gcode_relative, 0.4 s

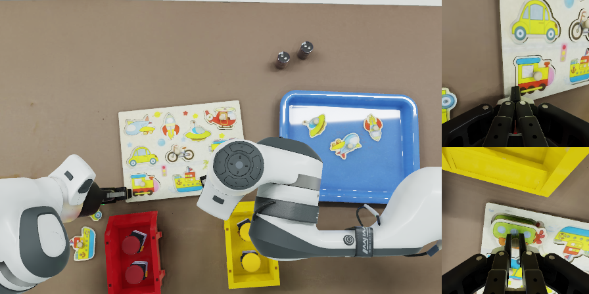R 473 -35 34, 1 0 -100, -31 95 0, 12. L 429 207 19, 7 -45 -89, 9 -89 45, 1. Camera 423 -11 867, 14 0 -99, 0 -100 1

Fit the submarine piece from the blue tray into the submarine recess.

T1 G91 G1 X-0.4 Y0.3 Z0.2 A0.0 B0.0 C0.0 S0.0
T2 G91 G1 X0.0 Y0.0 Z0.0 A0.0 B0.0 C0.0 S0.5
